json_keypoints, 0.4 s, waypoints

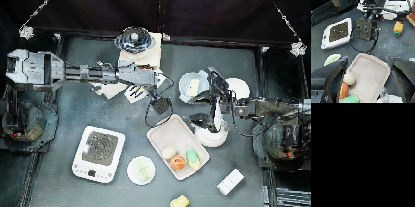R 47 -110 187, 8 90 -44, 92 -24 -32, 63. L 161 57 75, 25 15 -96, 67 -74 5, 63. Camera -255 -20 983, 37 2 -93, 7 -100 1
{"right": {"points": [37.5, -217.5, 239.2, 9.2, -100.0, 200.1, 85.3, -119.8, 173.7]}, "left": {"points": [131.3, 38.7, 189.4, 188.5, 26.2, 76.7, 133.2, 88.0, 72.4]}}

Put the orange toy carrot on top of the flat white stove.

{"right": {"points": [37.6, -217.4, 239.4, 9.2, -99.9, 200.4, 85.3, -119.6, 173.9]}, "left": {"points": [142.2, 32.7, 189.9, 203.2, 19.9, 79.2, 150.2, 83.5, 73.8]}}
